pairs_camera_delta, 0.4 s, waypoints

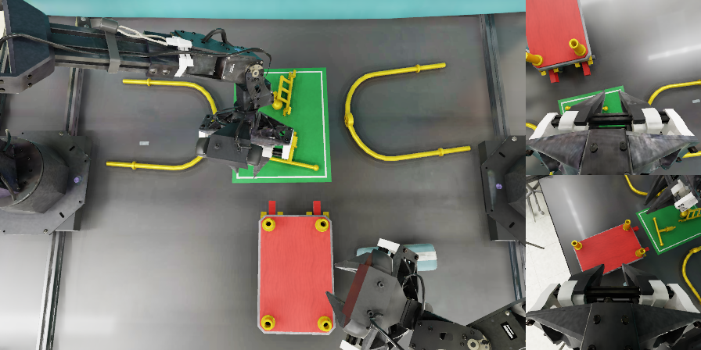R 112 159 528, -55 -8 83, 40 -90 18, 35. L -31 -9 644, -4 71 70, -98 -17 11, 27. Camera 680, -4 -23 -97

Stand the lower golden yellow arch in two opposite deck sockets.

R: position x=+26 y=+24 z=-10 rotation rx=-1.9 ry=+3.1 rz=-2.4 grip=+1 | L: position x=-31 y=-23 z=+6 rotation rx=+12.9 ry=+5.9 rz=+4.5 grip=+6
